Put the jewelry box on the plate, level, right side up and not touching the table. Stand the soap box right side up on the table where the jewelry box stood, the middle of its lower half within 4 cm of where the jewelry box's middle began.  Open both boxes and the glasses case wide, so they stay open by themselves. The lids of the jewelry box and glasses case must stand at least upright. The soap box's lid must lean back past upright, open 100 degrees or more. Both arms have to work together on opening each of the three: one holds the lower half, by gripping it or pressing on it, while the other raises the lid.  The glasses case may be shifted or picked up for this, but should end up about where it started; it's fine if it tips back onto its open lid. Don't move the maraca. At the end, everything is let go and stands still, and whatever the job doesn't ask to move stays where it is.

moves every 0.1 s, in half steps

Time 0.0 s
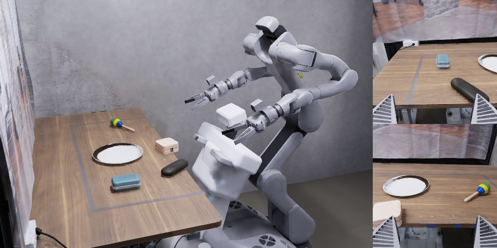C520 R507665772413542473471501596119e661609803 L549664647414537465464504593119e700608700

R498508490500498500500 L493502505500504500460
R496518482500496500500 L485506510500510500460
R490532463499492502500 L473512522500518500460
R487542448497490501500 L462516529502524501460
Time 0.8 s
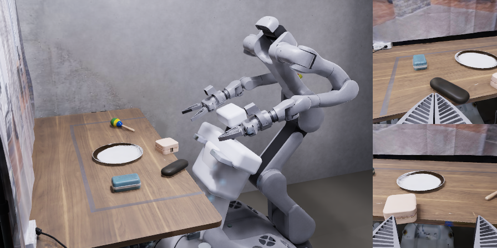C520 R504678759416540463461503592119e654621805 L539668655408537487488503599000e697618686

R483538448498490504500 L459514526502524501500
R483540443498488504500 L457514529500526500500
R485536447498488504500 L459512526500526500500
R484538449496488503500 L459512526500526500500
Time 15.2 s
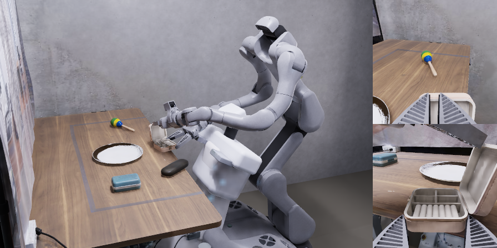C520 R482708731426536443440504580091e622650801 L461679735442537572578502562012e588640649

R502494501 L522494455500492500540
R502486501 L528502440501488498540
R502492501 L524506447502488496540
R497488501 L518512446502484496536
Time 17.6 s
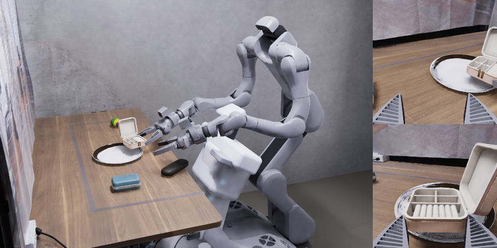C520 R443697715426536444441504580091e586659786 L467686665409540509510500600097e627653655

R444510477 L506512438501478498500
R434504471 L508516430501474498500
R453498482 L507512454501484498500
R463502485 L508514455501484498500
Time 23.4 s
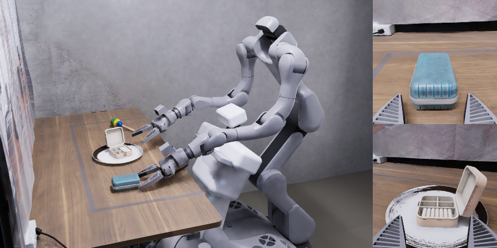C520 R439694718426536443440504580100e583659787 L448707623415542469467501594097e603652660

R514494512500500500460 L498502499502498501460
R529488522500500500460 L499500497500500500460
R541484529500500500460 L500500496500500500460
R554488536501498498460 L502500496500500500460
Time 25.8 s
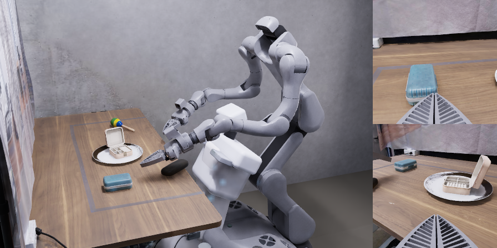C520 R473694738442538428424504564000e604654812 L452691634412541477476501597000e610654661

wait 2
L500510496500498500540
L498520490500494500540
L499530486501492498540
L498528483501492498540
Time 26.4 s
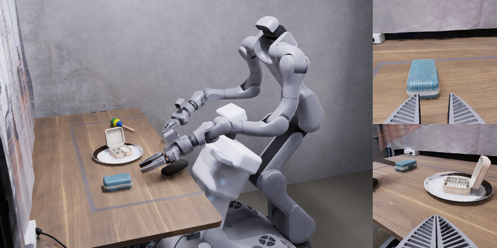C520 R473694738442538428424504564000e604654812 L452695634413543475473500596053e610654662

L496520482498492499540
L497514480497492501536
L497510485499494502521
L498508487500496500508
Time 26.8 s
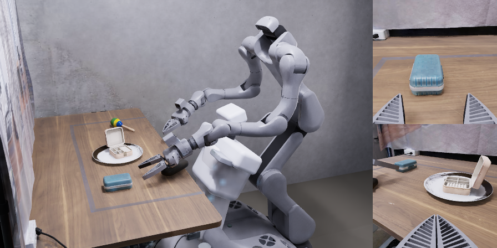C520 R473694738442538428424504564000e604654812 L452699632414543472470500595097e609654663

L499508486498496499500
L499506486
L498506487497496501500
L497506485497494501500
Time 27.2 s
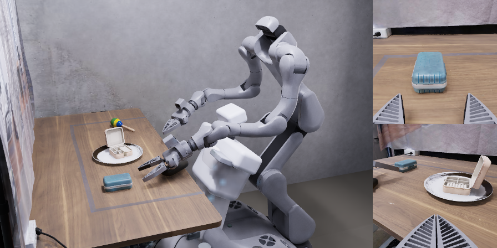C520 R473694738442538428424504564000e604654812 L452701631415543471468501595097e608654663

L498504487
L498498492
L498496492
L499496493
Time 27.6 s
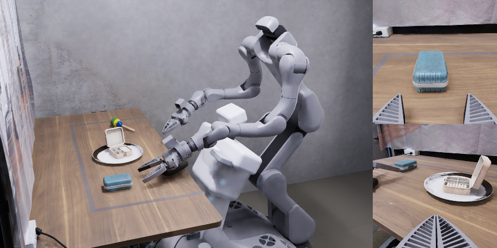C520 R473694738442538428424504564000e604654812 L452702630415543470467501594097e608654664

L499496493
L498496495
L500498496
hold
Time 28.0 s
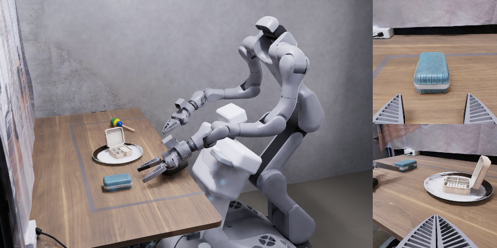C520 R473694738442538428424504564000e604654812 L451701630415542469466501594097e607654664

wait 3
L491508495
L480514491
L466516487
L462514486
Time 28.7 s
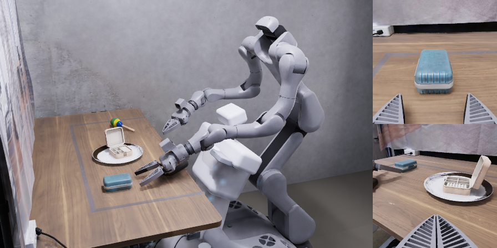C520 R473694738442538428424504564000e604654812 L448705627415543468466502594097e603652662

L464510487
L476502494
L479500498
L479502498
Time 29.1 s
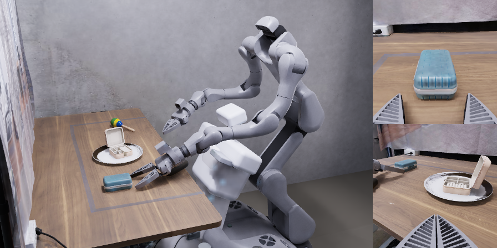C520 R473694738442538428424504564000e604654812 L443707625415543468466502594097e598650661

L479500498
L480498499
L484500500
L486500501
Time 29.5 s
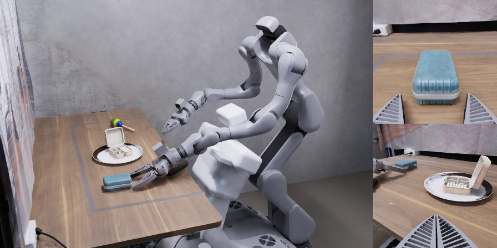C520 R473694738442538428424504564000e604654812 L440708624415543468465502594097e594648660

L486498501
L486498501
L487498502
L491498504
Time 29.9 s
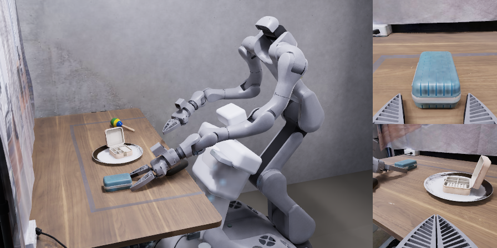C520 R473694738442538428424504564000e604654812 L439708623415543468465502594097e592647659

L494496503
L495496504
L497498505
L497500505
L497498505
L498498504
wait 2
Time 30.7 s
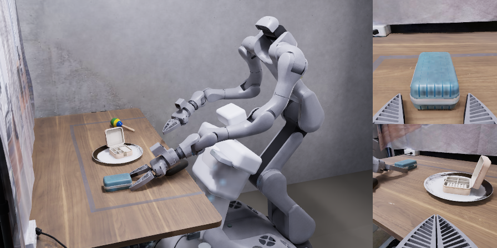C520 R473694738442538428424504564000e604654812 L438708624415542469466501594097e592647659

hold
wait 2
L497498501500502500460
L495498502502502501460
L496500498500500500460
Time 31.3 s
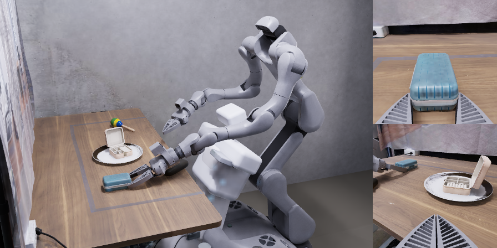C520 R473694738442538428424504564000e604654812 L437707624415542470467501594070e592647659

L499502497500500500460
L501500498500500500460
L501500498500500500460
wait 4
R505500503 L502494501
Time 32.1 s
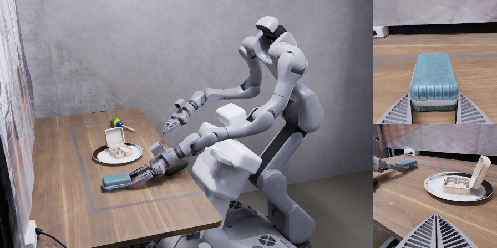C520 R473694738442538428424504564000e604654812 L437707624415542470467501594070e592647659

R509500505500498500500 L502484501
R519502510500494500500 L507468513500502500490
R525504516500490500500 L512458520500504500490
R532508517501490498500 L521456536500510500490
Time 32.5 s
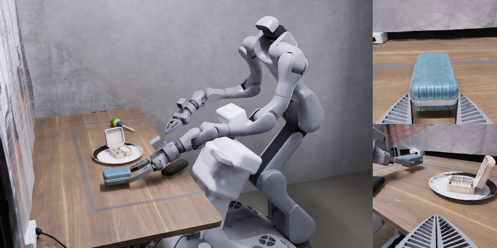C520 R477694740445538425420504560000e605653815 L438699627414542472470502595070e595648659

R533508518503492499500 L529460547500512500490
R525506513502494501500 L525474538501510498490
R523504512500492500500 L528484545503510499490
R524504515500492500500 L532484555502514501490
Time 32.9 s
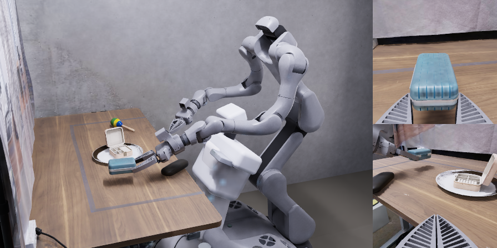C520 R481695742449538423418504557000e607651818 L442693634412542478476501597070e601651660

R524506515500494500500 L533486561500514500490
R525506513501494498500 L537494558501514498490
R524506515501492498500 L536498565501516498490
R524504515500492500500 L538502565501516498490
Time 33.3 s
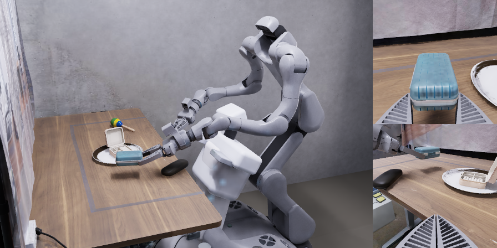C520 R486696745454539420414504551000e608650821 L450690649410542489489501599070e609653660

R515504510 L526504541500510500490
R516504509500496500500 L526506541500510500490
R518502509 L531502557500514500490
R518504512501496498500 L537500567502516501490
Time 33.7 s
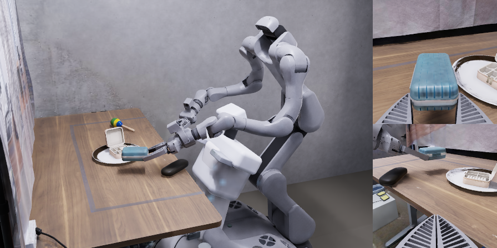C520 R490696746456539419413504549000e609649822 L455690659409542497498502600070e615654660

R513502509 L527504544501510498490
R508500506502496501500 L526506545501510498490
R508500506 L532502558500514500490
R507502508 L537504567500516500490
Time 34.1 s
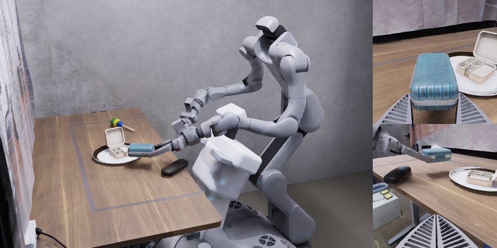C520 R491697747458539418412503547000e609648823 L461691670409542505507502600070e620655659

R506502506 L527502544500512500490
R503502504 L526500545502512501490
L531498557502514501490
L536500569500516500490
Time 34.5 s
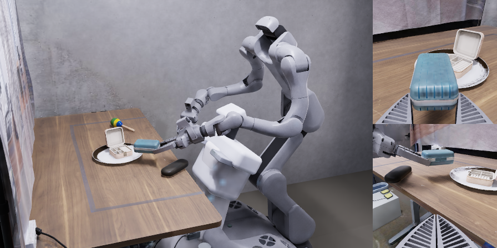C520 R492697748458539418412503547000e610648823 L467691680410542514516501599070e625655659

L524500545500510500490
L525504543500510500490
L529506556500514500490
L535508566500518500490
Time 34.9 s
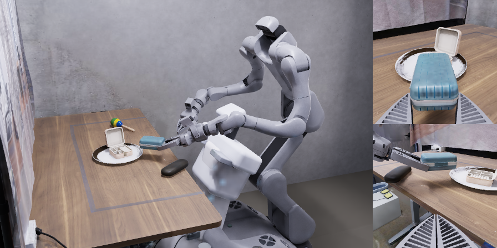C520 R492697748458539418412503547000e610648823 L472692691412542523526501597070e628654658

L524504540500510500490
R498502495 L522510539500510500490
R496506491 L526518553500514500490
R492508485 L531526560500516500490
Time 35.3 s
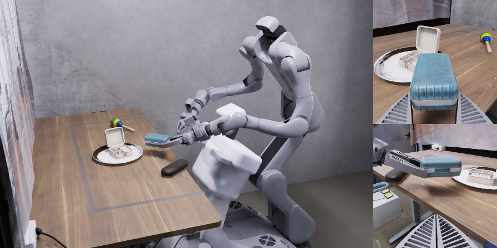C520 R492698747458540418412504547000e609648823 L477693700414542530533501594070e630654657

R490504488 L521520536500508500490
R484510475 L521526534500508500490
R479520464 L521534541500510500490
R478516465 L522536539498510499490
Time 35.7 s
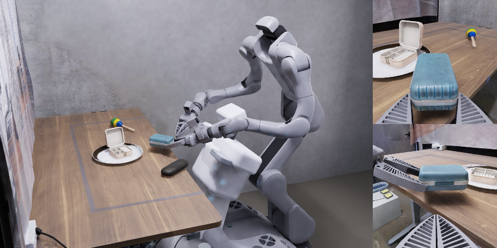C520 R490701742458540418412504547000e607650821 L482699710417542537541501591070e632654657

R476514469 L515530524498506499490
R478514470 L508524511
R480510473 L505522507500502500490
R483508477 L505518507
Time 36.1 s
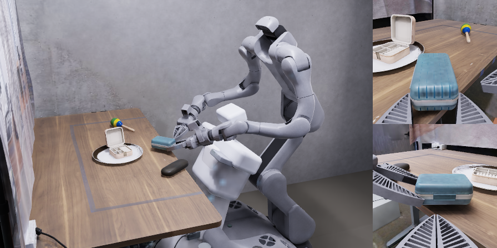C520 R487703736458539418412503547000e603652818 L483703713418542539543501590070e632654657

R489506487 L503512504
R490506488 L502510501
R491506486 L501510498
R490504488 L501510498
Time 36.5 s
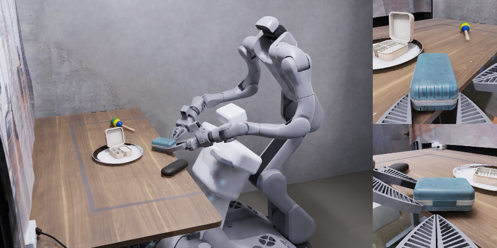C520 R485704734458539418412503547000e602653816 L484705713418542539544501590070e632654657

R490504490 L500510500
R492506489 L500510500
R493504492 L499506497
R493504492 L499506497
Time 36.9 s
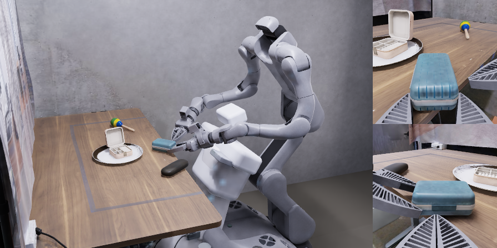C520 R484705733458539418412503547000e601654815 L484707713418542540544501590070e632654658

R492504489 L498508499
R495502493 L498506499
R495502497
R496502498
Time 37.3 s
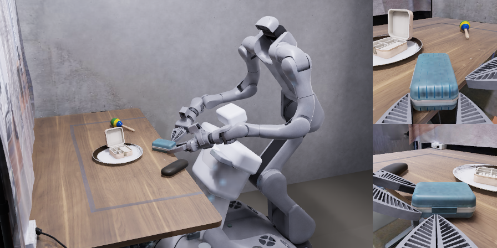C520 R484705732458539418412503547000e600654815 L484707714418542540544501590070e632654658

hold
hold
hold
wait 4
R496502498500498500500
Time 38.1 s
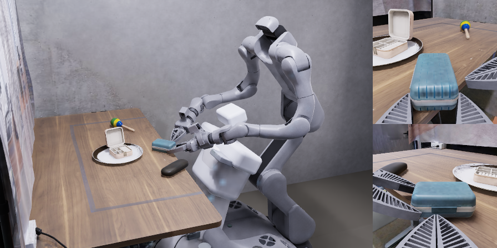C520 R483706732458539418412503547000e600654814 L484707714418542539544501590070e632654658

R492504498498496499500
R492502498
R492496494
R495494488
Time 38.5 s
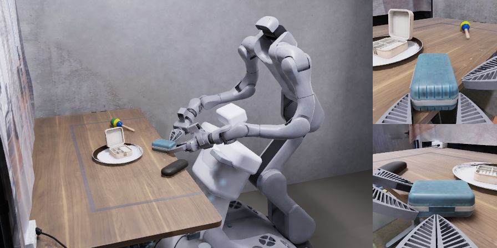C520 R482707731459540418411504546000e597655814 L484707714418542539544501590070e632654658

R496496491
R495498493
R496498491
R497498494
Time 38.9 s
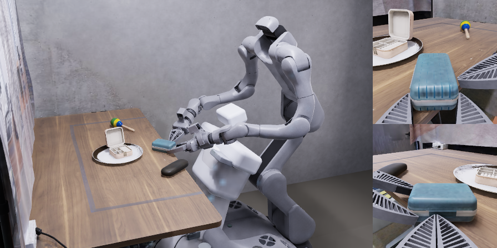C520 R481706729460539417411504545000e596655813 L484707714418542539544501590070e632654658

R497500494
R496500491
R497500494
R496500495
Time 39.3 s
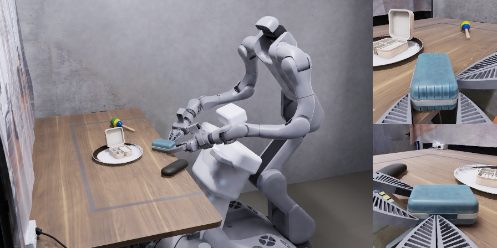C520 R481706728460539417411504545000e596655812 L483707713418542539543501590070e632654658

R495500493
R500500500
R500500500 L503500504
L503500504
L503500504
R500492500 L503500504
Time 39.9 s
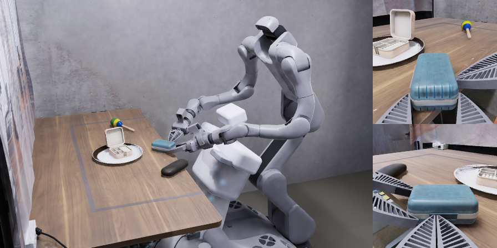C520 R480706727460539417411504545000e595655812 L483707713418542539543501590070e632654658

R499486497 L503500504
R499480497 L503500504
R500476500 L503500506
R500478500 L503500506
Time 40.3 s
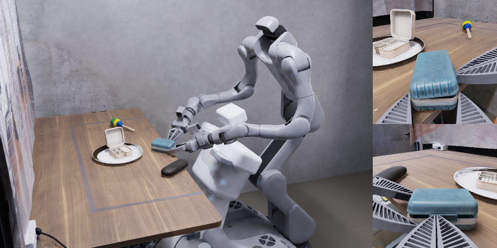C520 R480703726459539417411504545000e595655813 L483707713418542539543501590070e632654658

R502480501 L502500505
R506490510 L503500504
R508498515 L503500504
R509502516
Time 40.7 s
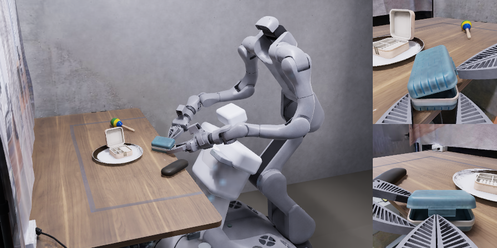C520 R480701728459539418411504546000e596655814 L483707713418542539543501590070e632654658

R510498512
R508496506
R505502503
R504506502
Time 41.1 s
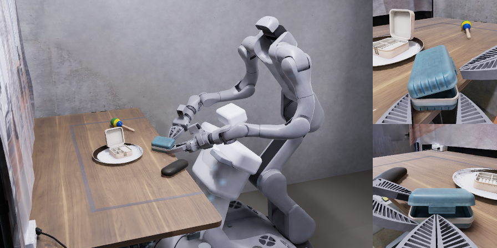C520 R481701729459539418411504546000e597654814 L483707713418542539543501590070e632654658

R502508501
R503504499
hold
hold
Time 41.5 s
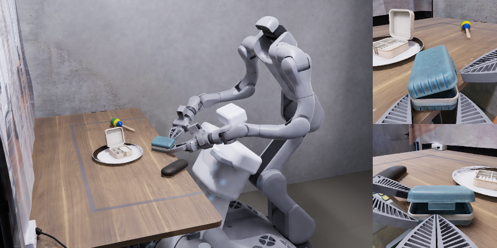C520 R481703730459539418411504546000e597654814 L483707713418542539543501590070e632654658

hold
hold
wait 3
R498500495
R496500491
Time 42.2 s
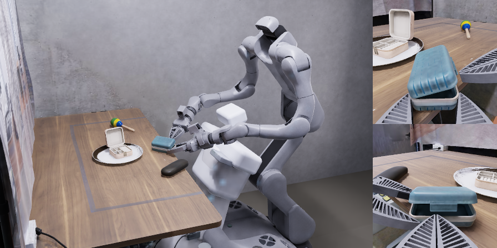C520 R482703729460539417411504545000e597654814 L483707713418542539543501590070e632654658

R491488486
R490480485
R488470480
R486466479
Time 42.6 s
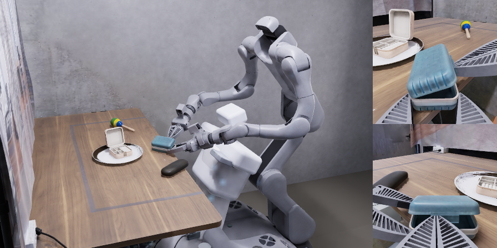C520 R480698725460539417411504545000e595655813 L483707713418542539543501590070e632654658

R480462469
R478462461
R471468453
R468476449
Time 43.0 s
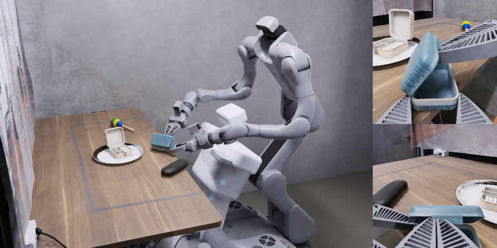C520 R477692717460539417411505545000e591656810 L483707713418542539543501590070e632654658

R467490448
R467500448
R472508460
R475508471
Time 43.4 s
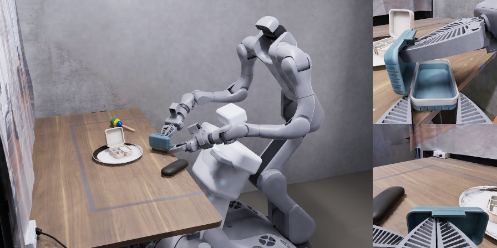C520 R472692706460539417411504545000e585657804 L483707713418542539543501590070e632654658

R492504502
R505494528
R517486541
R520486538
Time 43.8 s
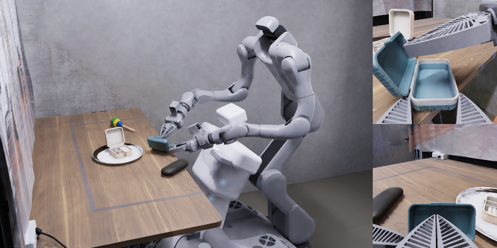C520 R472689710459538417411503545000e586657806 L483707713418542539543501590070e632654658

R519490533
R517494527
R512498520
R511488522
